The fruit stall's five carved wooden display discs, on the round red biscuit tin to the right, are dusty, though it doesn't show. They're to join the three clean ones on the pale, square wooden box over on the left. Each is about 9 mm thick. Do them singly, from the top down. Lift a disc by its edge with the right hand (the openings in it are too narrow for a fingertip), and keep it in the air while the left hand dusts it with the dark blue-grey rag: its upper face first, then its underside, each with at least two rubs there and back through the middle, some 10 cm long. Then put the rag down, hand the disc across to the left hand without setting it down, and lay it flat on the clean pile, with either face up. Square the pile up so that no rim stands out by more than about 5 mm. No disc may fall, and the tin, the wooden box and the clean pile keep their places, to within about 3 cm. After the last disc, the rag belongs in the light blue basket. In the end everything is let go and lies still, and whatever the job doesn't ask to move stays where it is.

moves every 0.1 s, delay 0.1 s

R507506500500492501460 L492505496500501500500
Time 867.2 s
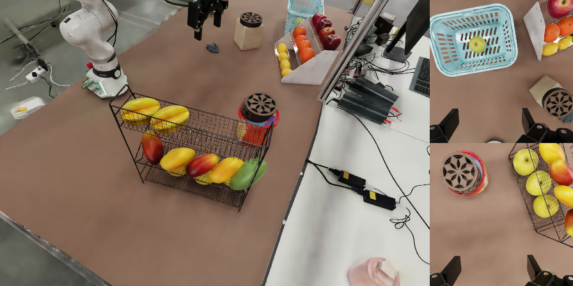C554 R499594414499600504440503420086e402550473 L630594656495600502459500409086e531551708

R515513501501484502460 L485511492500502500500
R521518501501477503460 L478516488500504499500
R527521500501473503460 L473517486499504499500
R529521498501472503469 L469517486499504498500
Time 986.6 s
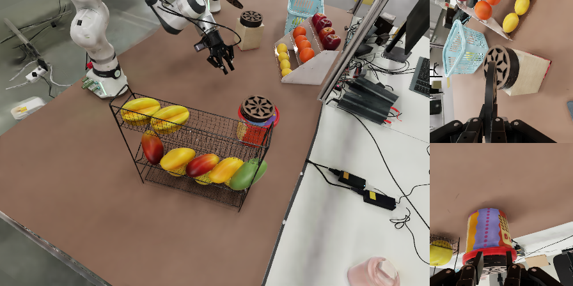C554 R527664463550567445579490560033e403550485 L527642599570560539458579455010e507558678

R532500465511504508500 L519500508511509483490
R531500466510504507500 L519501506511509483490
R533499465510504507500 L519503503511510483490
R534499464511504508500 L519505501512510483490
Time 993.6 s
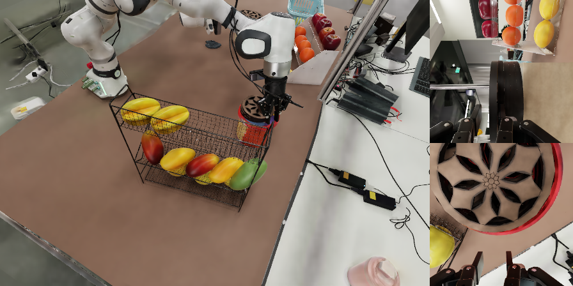C554 R564666395512594468593501537033e445584459 L548668605596500526500600501032e506577656

L500500501
L500500501
L500500501
L500500501
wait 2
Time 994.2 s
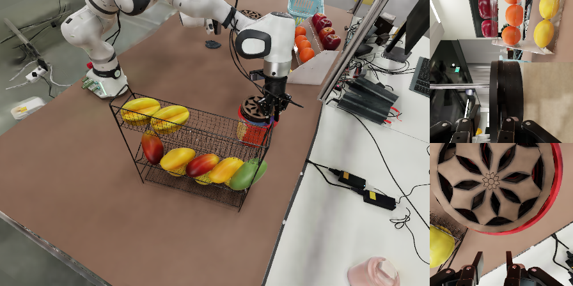C554 R564666395512594468593501537033e445584460 L548668605596500527500600500032e506577656

hold
R499505503 L489500498499500503500
R498510506 L478500495499500506500
R497512509 L471500492496501513500
R495513511 L468500490494501520500
R496510510 L476499492493502524500
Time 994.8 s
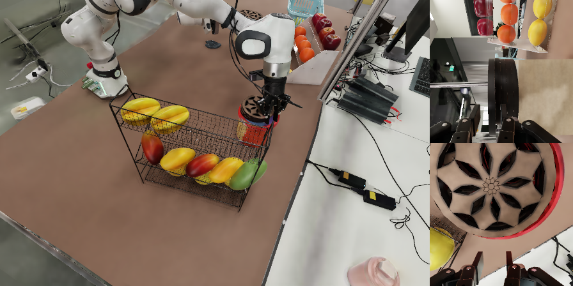C554 R563668397511594469593502537033e445584460 L542670604596509528491600498032e505575657

R497507508 L485496495492501526500
R498503505 L496495499494501519467
R498500502499502498500 L503495504496501512467
R498498501499502498500 L504499507499502506470
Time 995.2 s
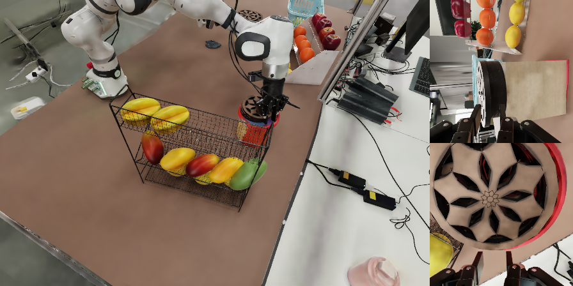C554 R563671399510595469592503538033e445584460 L538668600591531528471595491019e506570663

R498498500499502498500 L501503508500503503480
R498498501 L500504508500503501491
R497498501 L499502507
R497498501 L501500505
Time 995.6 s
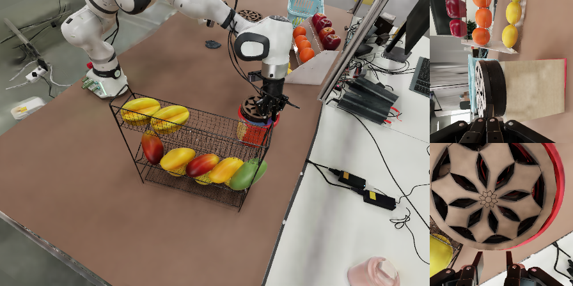C554 R563670399511594469593501536033e445583461 L537670602591532527469595493000e507568665

R498499500 L502497502
L503497500
L502497499
R501500498 L501499498
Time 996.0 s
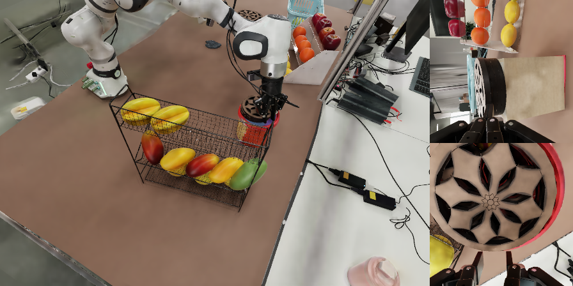C554 R562670400511594469593501536033e444582461 L538669603591533526468594492000e508566666

R501500498 L500501498
R501500499 L504503500497500507500
R501501500 L509505502496500515500
L515503505494500521500
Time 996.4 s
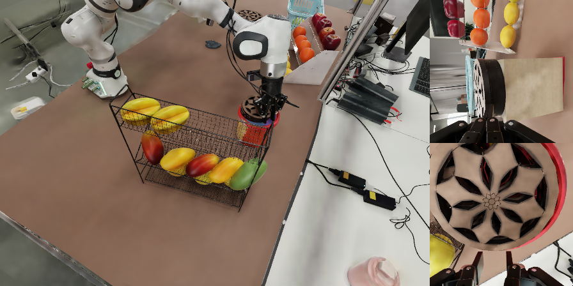C554 R562670399511594468593501536033e444582461 L538671602590538524464593490000e509564669

L519498510495499523500
R500501503 L519494512497499517500
R499501507 L517493513500500510500
R497501510 L511496512501500505500
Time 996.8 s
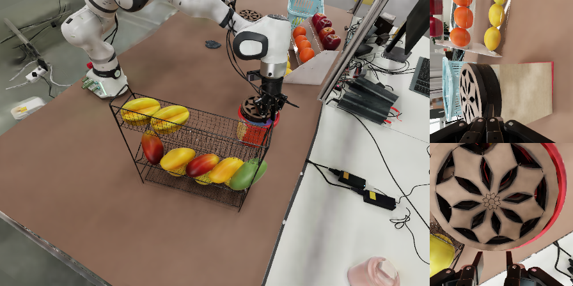C554 R562670400511594468593501536033e444582461 L546670603581554521448584483000e512558678

R496500512 L506501510502500503500
R494499513 L503502507503500503500
R493498514 L503502505503500503500
R492498514 L503500503502500503500
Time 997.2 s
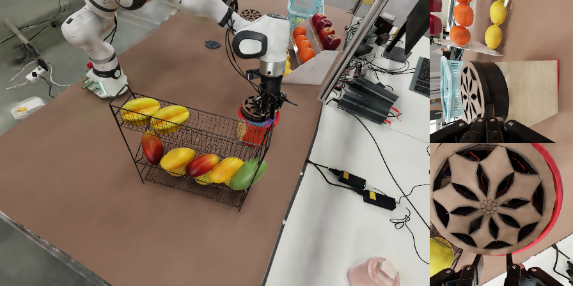C554 R562671403511594468593501536033e443580463 L547670605581555521447584484000e512556681

R492498514 L502500502502500502500
R491499514 L501499501
R491499514
R492499513
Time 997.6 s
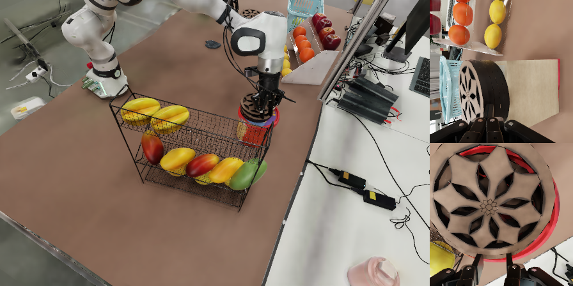C554 R560670407511594468593501536033e442578464 L548670606581555521447583484000e512556681

R492499512
R494499510
R494499509
R496499506
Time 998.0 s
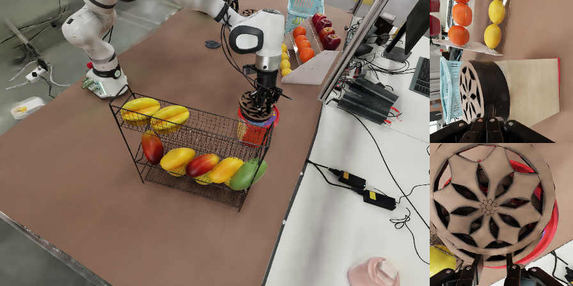C554 R559671410511594468593501536033e441576465 L548670606580555521446583485000e512556682

R497499505
R498497502
R499495499
R498487502 L498500499
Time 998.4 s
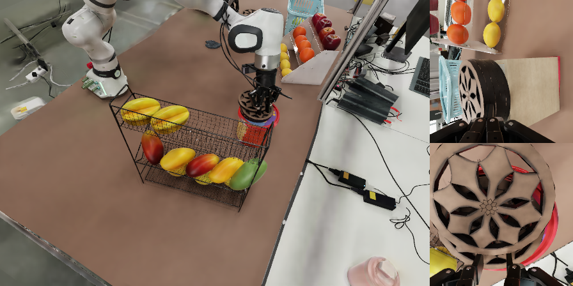C554 R559670410511594468593501536033e440575466 L548670606580556522446583485000e512556682

R497480504 L498500498
R496476506 L499500498
R495480507
R492484510
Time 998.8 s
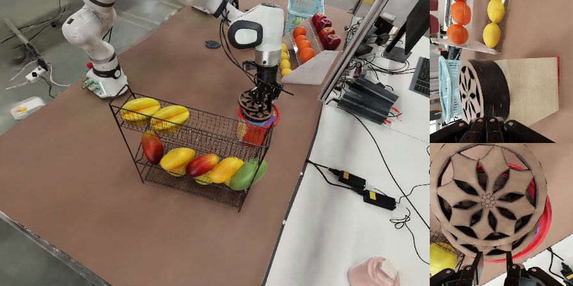C554 R559665411513594467593500537033e439573466 L548670606580556522446583485000e512556682

R491489511
R491492512
R491493512
R491493511
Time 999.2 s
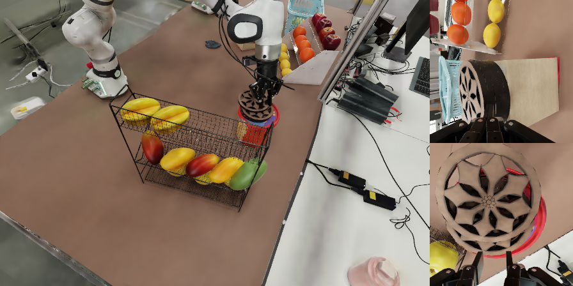C554 R559662413513594467593500537033e437571468 L548670606580556522446583485000e512556682

R491492511
R491492510
R491494508
R492496506
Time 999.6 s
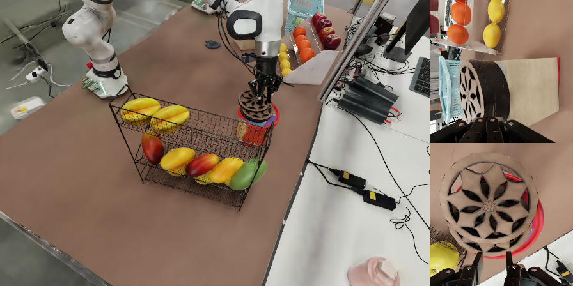C554 R558660415513594467593500537033e436570468 L548670606580556522446583485000e512556682

R493498504
R494499504
R495499503
R496498503
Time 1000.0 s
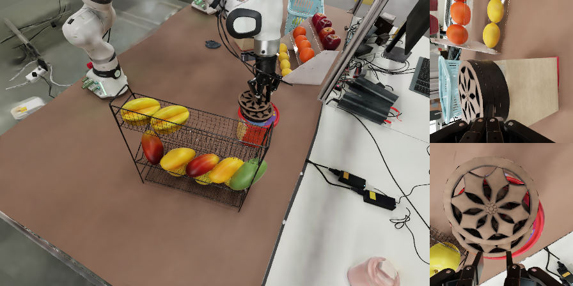C554 R557660416512594468593501537033e436570469 L548670606580556522446583485000e512556682

R498498501
hold
hold
hold
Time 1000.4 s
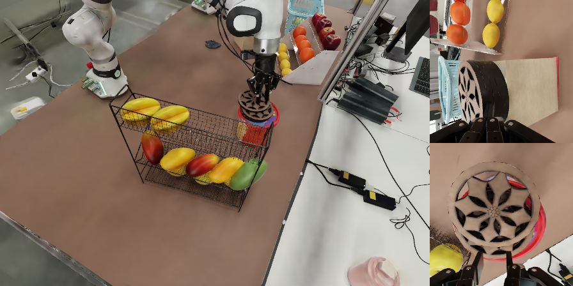C554 R556660416511594468593501536033e435569469 L548670605580556522446583485000e512556681

hold
hold
hold
hold
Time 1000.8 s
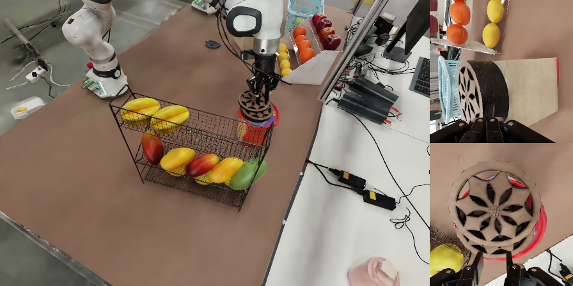C554 R556660416511594468593501536033e435569469 L548670606580556522446583485000e512556681

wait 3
R499501505495494503500 L488499498499498501500
R497501511491488507500 L477499495498497503500
R494502517487484511500 L467502494494492507540
R491504522486481513500 L462504494491489510540
R489504523485480514500 L462508496488486512540
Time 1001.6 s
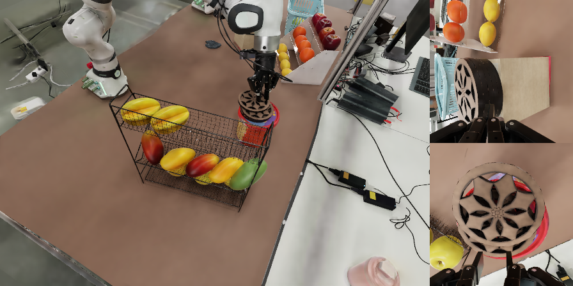C554 R556659419508591459588513546033e436569471 L541670604576561524442579480012e511556681

R487504521485479514500 L463512497487485514540
R485502519484479514500 L464517498486484515540
R483500518484479515500 L466519499485484515540
R481499518484479515500 L468520501485484515540
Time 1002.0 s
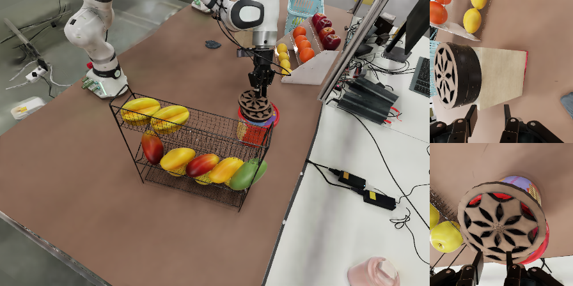C554 R555661425506584446575532558033e436569475 L530674604563573528437568463051e511556681

R481499519485479515500 L470521503485484515535
R481499519485480515500 L471521505484484515525
R481499518485480515500 L472521508484484514516
R481499518484480515500 L474522510484484514506
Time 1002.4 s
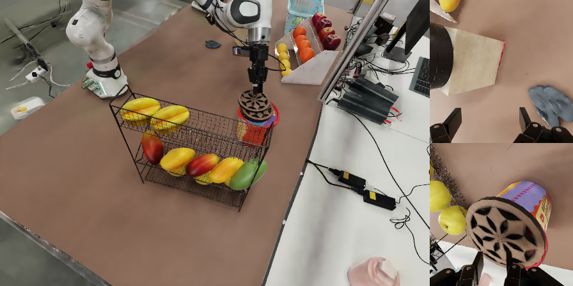C554 R552661431507575434558550564033e435567480 L520681603546585527435553446086e512556682

R481500518484479515500 L474521511484484513500
R481500518484479516517 L476522511484484513500
R481501518485479516517 L477523511484484513500
R481501518485480516514 L478524511484484513500
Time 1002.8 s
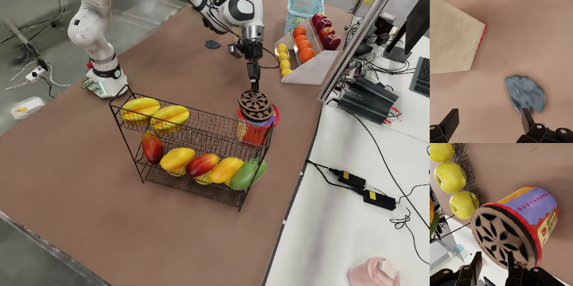C554 R550662436512564425537567564045e434566484 L512689604530593522438536431086e512555684

R481502518484480516500 L480525510484483513500
R481503518484480516500 L481526510485483513500
R481505518484480516500 L482526509485483513500
R482506516485481516500 L484525508485483512500
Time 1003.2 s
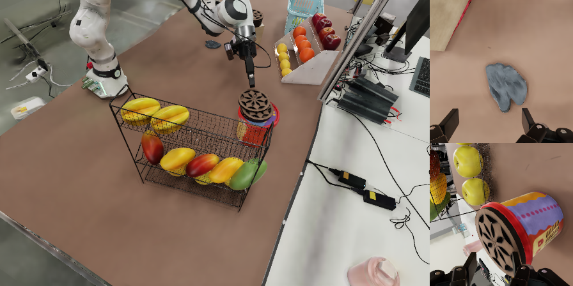C554 R548663442520553418516581556050e433565487 L505697605513598513445518418086e513554685

R483505514486482515500 L486523507487484511500
R484504511489485513500 L489519506489486509500
R485503508491488511500 L491517505492490506500
R486502506492490510500 L492514504494493504500
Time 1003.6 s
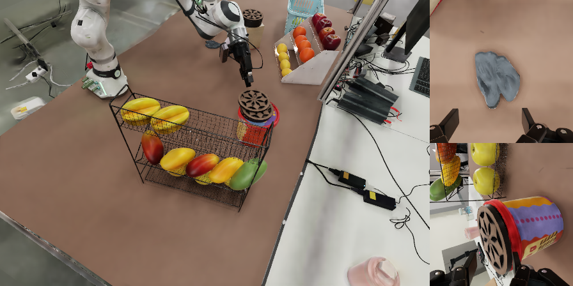C554 R546665446527545415500588547050e432564489 L501704606503600505454505411086e515554685

R487501504493492508500 L493512503495495502500
R488501504494493508500 L494510502496496501500
R488501504495493507500 L495510502496497501500
R488501504495493507500 L496509501496498500500
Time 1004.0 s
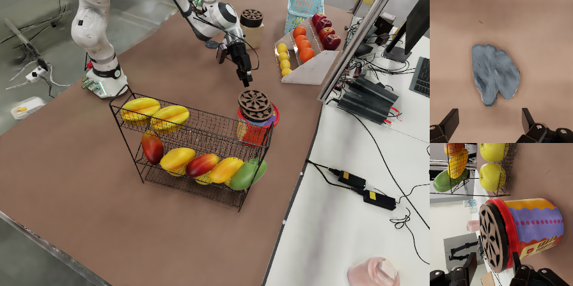C554 R546665447531542415493591542050e431564490 L499707607500600503457503410086e516556683

R488501504495494507500 L496510501496498500500
R488501503496495506500 L497508501496498500500
R489501502497496506500 L498505501496498500500
R490500500498497505500 L499502501496499499500
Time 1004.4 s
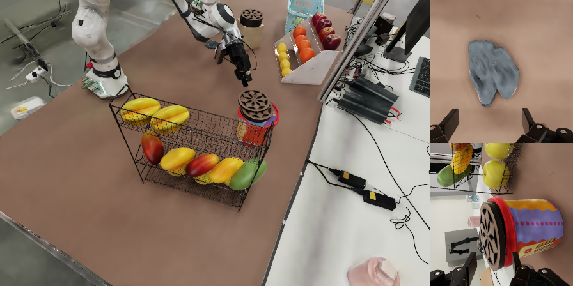C554 R545666448533540414489592538050e431564490 L498709607499600503458502409086e516557681

R490499499499498504500 L501501501497499499500
R491499499499498504500 L501500501497499499500
R491499499499498504500 L501500501497499499500
R492500500499499503500 L501500502497499499500
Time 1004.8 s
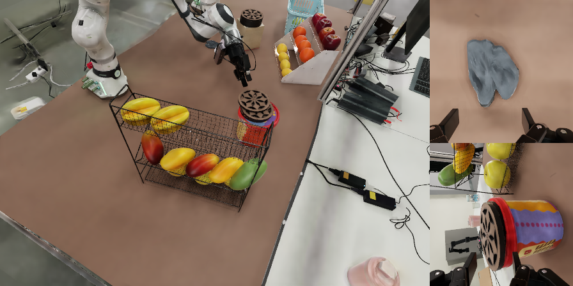C554 R544666448533540414487592537050e430563490 L498709606500600502458501409086e516557681

R494500501 L500499502
R497501501 L501498502
L501497501
L502497500
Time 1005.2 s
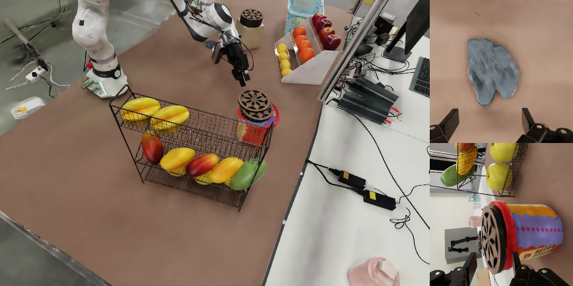C554 R542665448533539414485592536050e429563491 L498710607500600500458500409086e516557681

R501502500 L502497500
R502502501 L501497500
R502502501 L501498501
R502502501
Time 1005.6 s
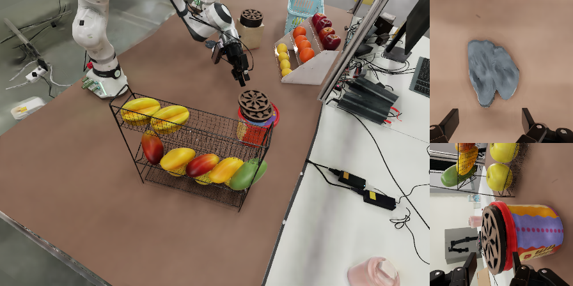C554 R542665448533539414485592536050e429563491 L498709607500600500458500409086e516556682

R502502501
R502502501
R501501501
R501501500
hold
R502505498493500497500 L500512494500492501500
R503509495486500494500 L501522489501485501500
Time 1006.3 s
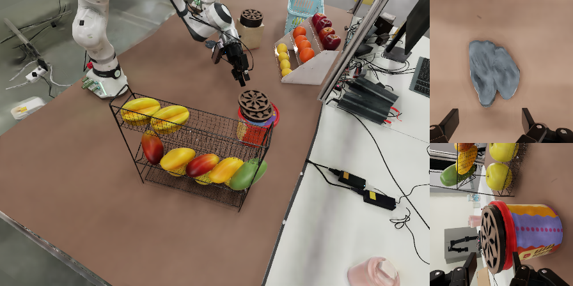C554 R542666448533539414485592536050e430564492 L498709607501600500460500408086e516557681

R504512493479500491500 L501529488500487501500
R505515493474500489500 L500532488500492501500
R508515494472500488500 L504527486500496502500
R511513495472499487500 L510521485
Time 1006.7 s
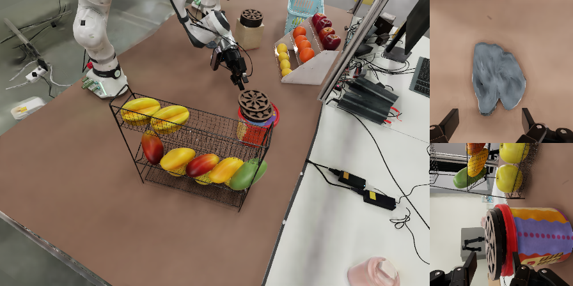C554 R541670446534520408490598518050e436569495 L500715607501600500470500405086e517559678

R516507488479499489500 L517513482
R519501482486498492500 L522509481
R518495481492498494500 L521507482
R515490482495499495500 L520507485
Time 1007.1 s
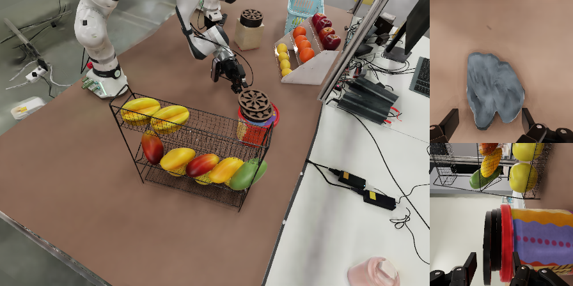C554 R544673442535504406495600502050e443577499 L505717604501600500473500404086e519561675

R511490489497499495500 L513507488
R509494495498498496500 L508508491501503501500
R508497498498498497500 L504508492501503501500
R507499499498497497500 L502507493501503501500
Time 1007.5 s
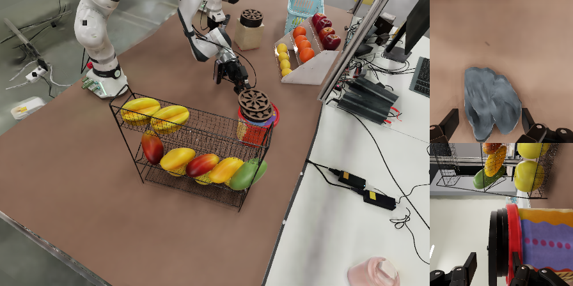C554 R545671439534502406497600501050e444578498 L508717603501600499473500404086e520561675

R506499499498498497500 L503507493
R506499499498498497500 L503507493
R506499499498498497500 L503507493
R505500498498498497500 L503506495
R503500499498499498460 L503505497501501501460
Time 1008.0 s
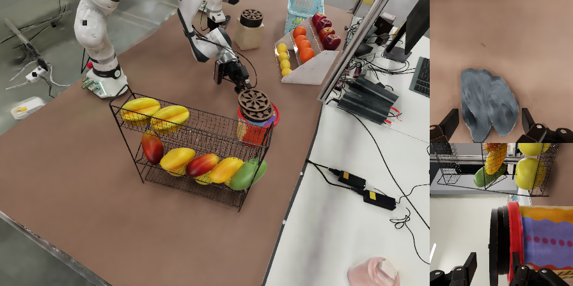C554 R546671439536501407498600500050e445579498 L508718601501600499471499404086e521562674

R501500499499500499460 L501503499501500501460
R500499501499500499460 L500501500501500500460
R499498502500500500463 L498499501501500500460
R499498502500500500473 L497499502501500500460
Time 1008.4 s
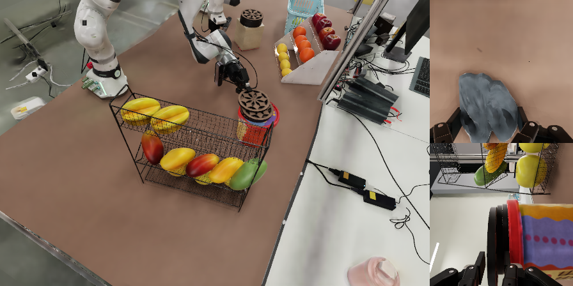C554 R547671439536500407500600499018e445579498 L509719600500600500470500404075e522563673

R499499501500500500482 L497499502500500500460
R499501500501500501489 L498499502
R498500499500500501489 L499500502
R498500499500500501489 L499500502
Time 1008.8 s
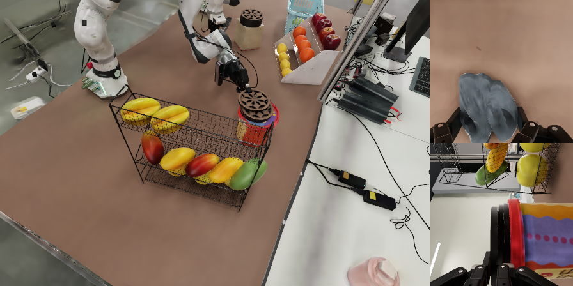C554 R547671439536499407500600499010e445579498 L509719600500600500470500405075e522563673

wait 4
R498495501 L500484502
R498489502 L500469502
R498488502 L501469502
R493484515 L503462502
R487482528 L504459504
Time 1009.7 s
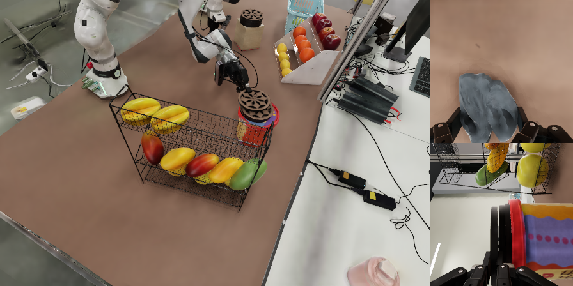C554 R547670439536499407500600499010e444578498 L508713600500600500471500404075e521561676

R483480538 L503458505500501500490
R478482545500499501490 L504456505500502500490
R474485547500497501490 L504455506
R473488545500496501490 L504456506500503499490
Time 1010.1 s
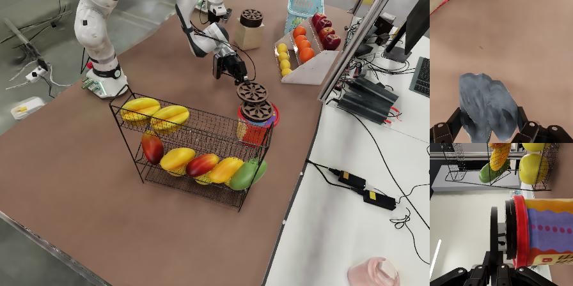C554 R544667451540500408500600500010e441575500 L508703599499600500470500405075e518556683

R471491544500495500490 L503456505500503499490
R470493543500494500490 L503456505500503499490
R471494541500494499490 L502457504
R471496542500494498490 L503460501500503500490
